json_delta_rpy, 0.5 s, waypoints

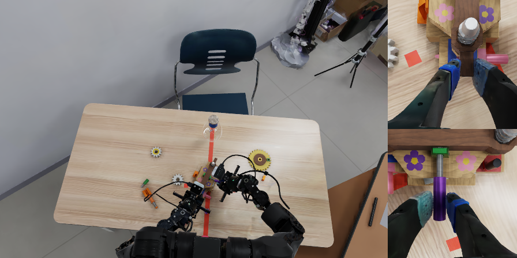R 304 -42 66, 23 48 -85, 92 -40 3, 12. L 249 44 65, 64 -28 -71, -39 -92 1, 12. Camera -28 50 1249, 44 3 -90, 9 -100 1

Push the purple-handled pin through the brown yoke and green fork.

{"right": {"position": {"x": 5.2, "y": 13.9, "z": 0.9}, "rotation": {"roll": 0.2, "pitch": 0.0, "yaw": -0.1}, "grip": 0.00}, "left": {"position": {"x": 0.2, "y": 0.1, "z": -0.2}, "grip": 0.00}}
